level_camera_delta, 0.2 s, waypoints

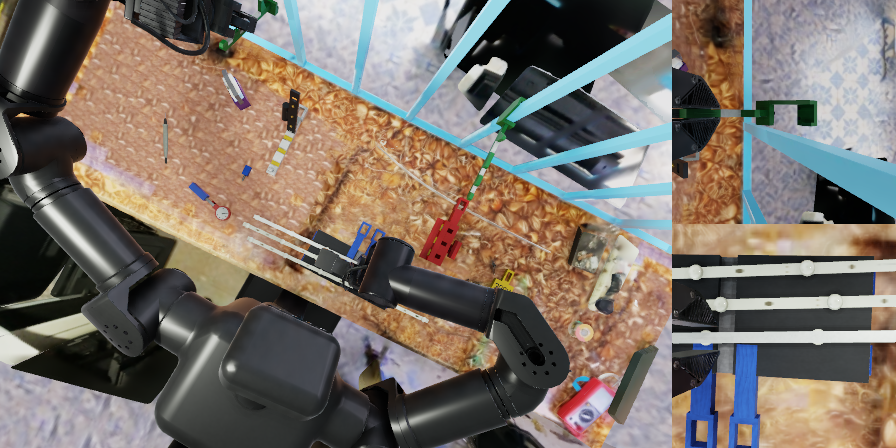R 74 956 -143, 0 100 0, 42 0 91, 22. L -174 656 389, 19 90 39, 89 0 -45, 8. Camera 996, 0 100 -2, 100 0 0

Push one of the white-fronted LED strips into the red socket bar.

R500503500500500500499 L500500500500500500492
